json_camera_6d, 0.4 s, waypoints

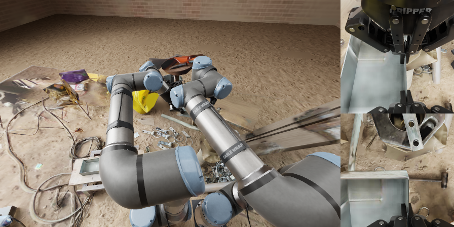R 137 6 802, 3 68 73, -29 70 -65, 4. L 69 -11 815, 59 66 46, -29 71 -65, 4. Camera 1090, -3 -68 -73
{"right": {"position": [0.137, 0.006, 0.802], "rotation": [0.955, 0.199, -0.219, -0.295, 0.703, -0.647], "gripper": 0.004}, "left": {"position": [0.069, -0.011, 0.815], "rotation": [0.756, -0.249, -0.606, -0.286, 0.706, -0.648], "gripper": 0.004}}

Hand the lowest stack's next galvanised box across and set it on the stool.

{"right": {"position": [0.137, 0.006, 0.802], "rotation": [0.955, 0.199, -0.218, -0.294, 0.704, -0.647], "gripper": 0.044}, "left": {"position": [0.069, -0.011, 0.815], "rotation": [0.756, -0.249, -0.606, -0.286, 0.706, -0.648], "gripper": 0.000}}
